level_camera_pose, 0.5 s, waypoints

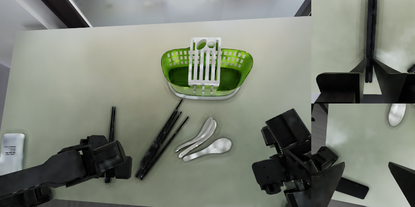R 203 668 -8, 1 100 -1, -25 1 97, 86. L -276 757 -16, -1 100 -1, 100 1 -4, 12. Camera 775, -16 96 23, 99 16 0
R551667248501600499475501597086 L431689246499600499600501496012

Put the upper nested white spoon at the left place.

L431690246499600499600501496027
